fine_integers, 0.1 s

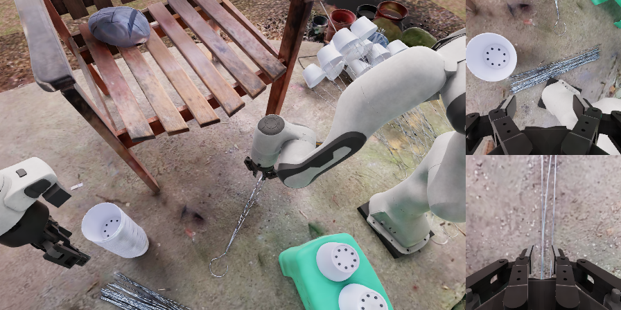R 323 -116 79, 0 0 -100, -80 -60 0, 24. L 231 395 442, -24 -10 -97, -88 -41 26, 73. Camera 18 156 969, 42 -22 -88, -45 -89 0
32313,-11584,7906,28040,-14094,-62,2359,23088,39532,44227,24600,-15682,-2117,7292

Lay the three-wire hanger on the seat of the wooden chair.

32095,-11826,7900,28008,-14072,-70,2358,23089,39523,44233,24596,-15670,-2143,7313
